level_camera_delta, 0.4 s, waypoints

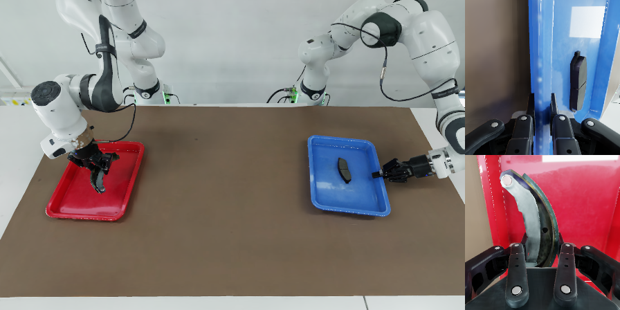R -436 771 496, 1 100 0, -100 1 5, 39. L 551 818 517, -77 63 11, -63 -77 9, 15. Camera 861, 2 80 59, 100 -2 0

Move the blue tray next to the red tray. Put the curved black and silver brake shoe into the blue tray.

R585467500500483501461 L289492513502489503485
